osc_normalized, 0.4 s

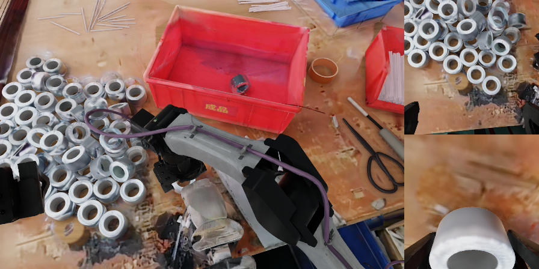R 337 40 23, -10 -4 -99, 32 -95 1, 61. L 273 289 311, 46 -1 -89, -1 -100 1, 90. Camera 100 37 702, 46 -9 -88, -20 -98 0

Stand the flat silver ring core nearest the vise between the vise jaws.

[0.106, -0.017, 0.109, 0.012, 0.000, 0.192, 0.56, 0.000, 0.000, 0.000, 0.000, 0.000, 0.000, -1.00]
